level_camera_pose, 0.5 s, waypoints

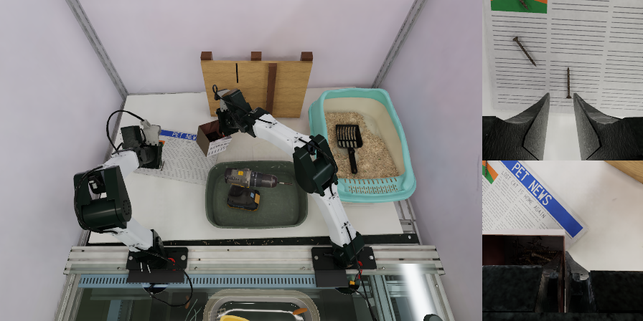R -103 829 633, -56 65 52, 80 25 55, 3. L -359 901 536, 7 80 59, 99 2 -14, 29. Camera 949, -3 86 51, 100 3 0
R474707408444565552580525555003 L410725384507580559599502486029

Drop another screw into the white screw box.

R474707408444565552580525555000 L413734385507580560599500488028
